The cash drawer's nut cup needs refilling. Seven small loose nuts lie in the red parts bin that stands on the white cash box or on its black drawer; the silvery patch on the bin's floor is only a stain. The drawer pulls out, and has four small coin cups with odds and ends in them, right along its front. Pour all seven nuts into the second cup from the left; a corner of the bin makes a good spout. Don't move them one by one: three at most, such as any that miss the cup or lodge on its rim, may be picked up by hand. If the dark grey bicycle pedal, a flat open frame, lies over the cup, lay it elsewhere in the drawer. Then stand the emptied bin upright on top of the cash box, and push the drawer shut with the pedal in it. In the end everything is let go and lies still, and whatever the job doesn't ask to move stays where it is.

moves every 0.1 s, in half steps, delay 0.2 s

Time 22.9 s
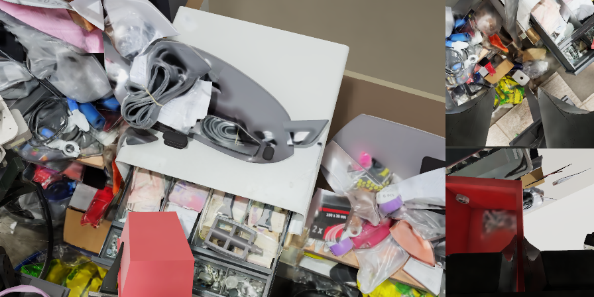C565 R458716314500523597405468508003 L420707343563567539553500415055

R515504499508504487498
R515504499508504487498
R513506500506502487498
R508508499503502490498
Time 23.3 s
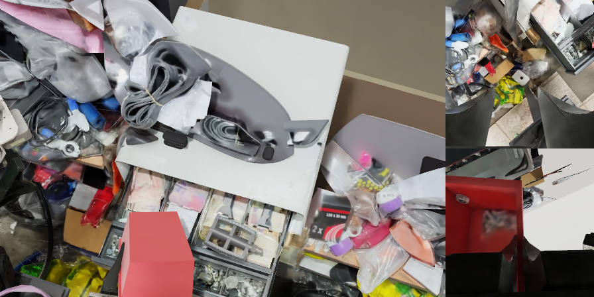C565 R459716314501521598405470508003 L420707343563567539553500415055

R504506501
hold
R498504501
R498504501
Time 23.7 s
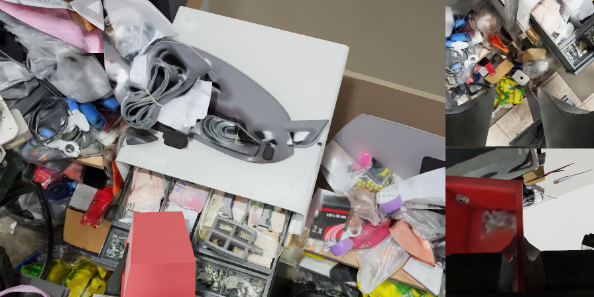C565 R461716314503519598404475508003 L420707343563567539553500415055

R498504501
R498504501
R498504501
R498504501
R498504501
R498504501
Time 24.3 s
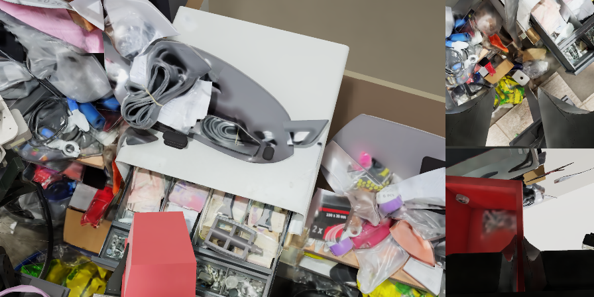C565 R461716314503519598404474508003 L420707343563567539553500415055

R498504501
R498504501
R498504501
hold
hold
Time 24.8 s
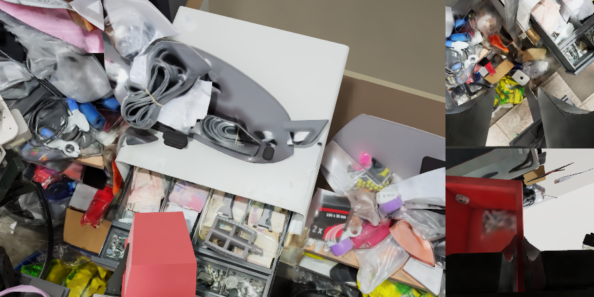C565 R461716314503519598404474508003 L420707343563567539553500415055

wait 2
R488502502500500494498
R479504501500500489498
R469508503500500481498
R463510503500500477498
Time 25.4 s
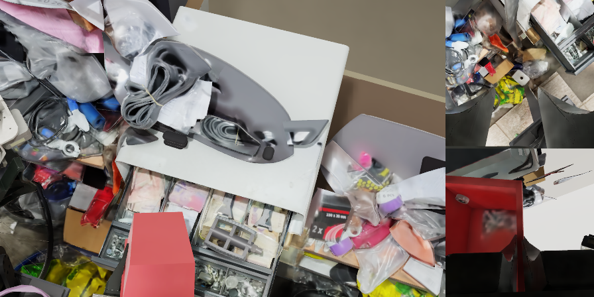C565 R460717314504520598403477508003 L420707343563567539553500415055

R464512500501500474498
R468514501503500473498
R477510500504500475498
R482506498504500475498
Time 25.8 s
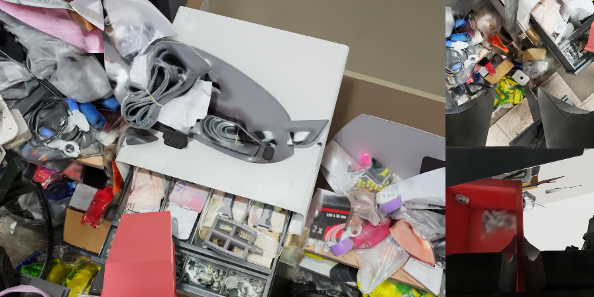C565 R454721315507521598401491509003 L420707343563567539553500415055

R489504498504500475498
R493504498505500479498
R495502498507500483498
R499498496505500479498
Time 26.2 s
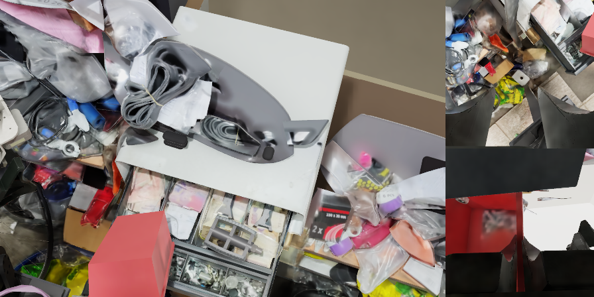C565 R452724315510521597401507509003 L420707343563567539553500415055

R499494498506500476498
R499492498505500479498
R499490498506500481498
R499490498507502483498
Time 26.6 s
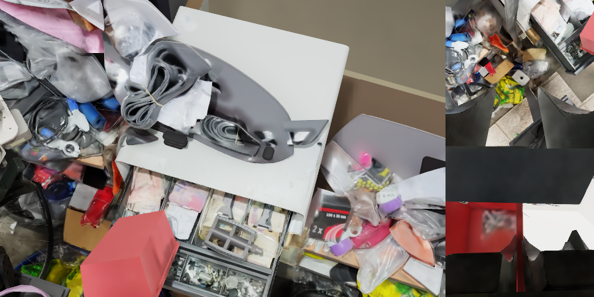C565 R453726315513519597403523508003 L420707343563567539553500415055

R499490498505502485498
R496492499507502495498
R494494500506500500498
R494494500506500504498
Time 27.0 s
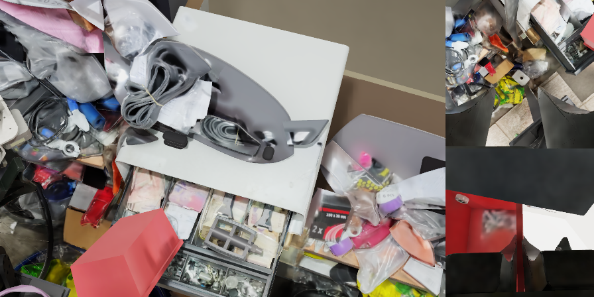C565 R453727315517518597408539509003 L420707343563567539553500415055

R496494499
R497492499506500504498
R497492499504500505498
R497492499504500505498
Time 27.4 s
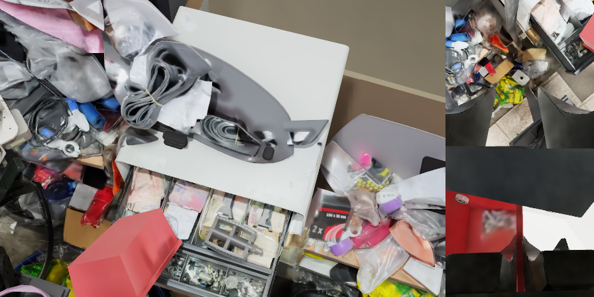C565 R453727315518517597409540510003 L420707343563567539553500415055

R497492499504498505498
R500494500
R502496499
R506496498
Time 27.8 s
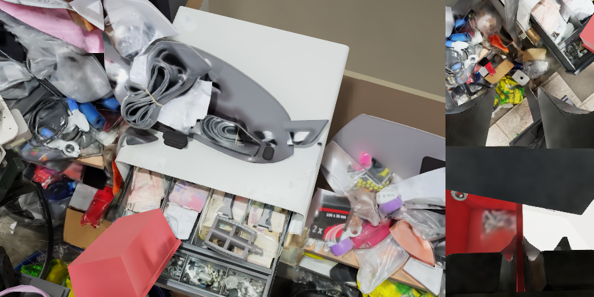C565 R452726315517516597408537510003 L420707343563567539553500415055

R506496498
R504496499
R504494499
R502492499
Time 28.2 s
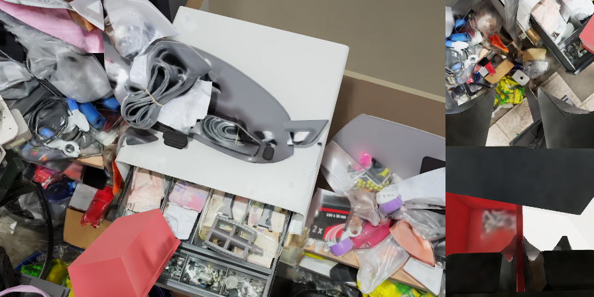C565 R452727315517515597408538510003 L420707343563567539553500415055

R500492500
R500490500
R500490500
R500490500
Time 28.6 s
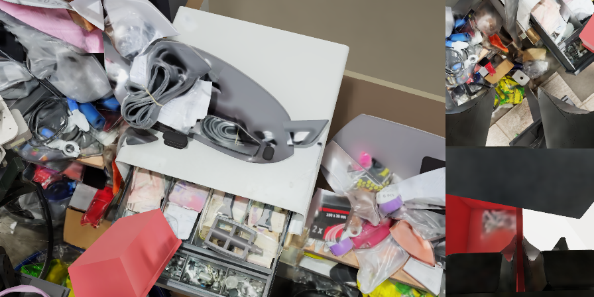C565 R452727315517515597409540510003 L420707343563567539553500415055

R500494500
hold
hold
hold
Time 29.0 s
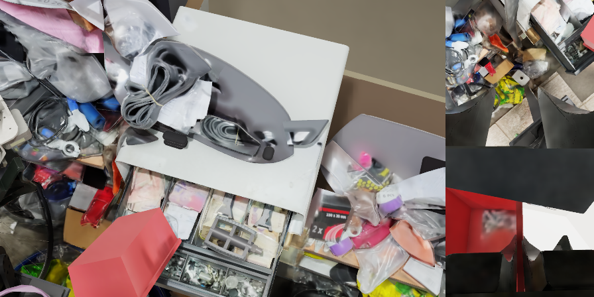C565 R452726315517515597408538510003 L420707343563567539553500415055

R508480499495506515498 L500500500500500500460
R517460500492512531498 L500500500500500500460
R525440504491518550498 L500500500500500500464
R526426508492522565498 L500500500500500500484
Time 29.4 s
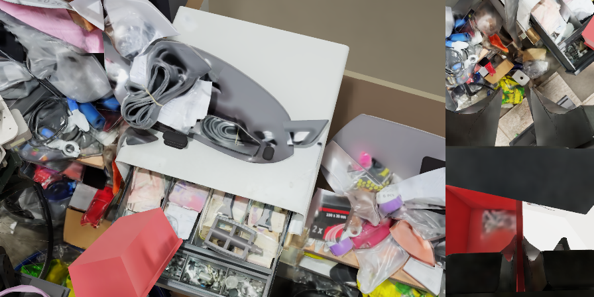C565 R454725315518516597409540510003 L420707343563567539553500415026

R534426511494524566498
R540434515494526566498
R545442518495528563498
R550444527494530560498
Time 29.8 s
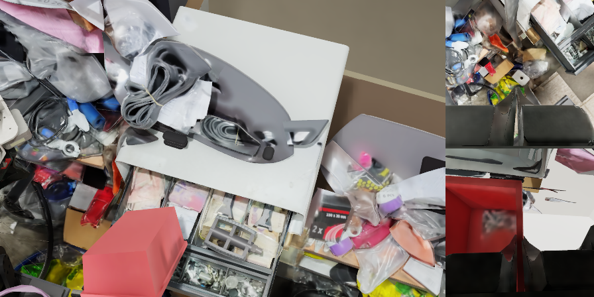C565 R457713314520524595403516516003 L420707343563567539553500415000

R553446530496530559498
R556446531498530558498
R556450531497530556498
R556452531498528554498
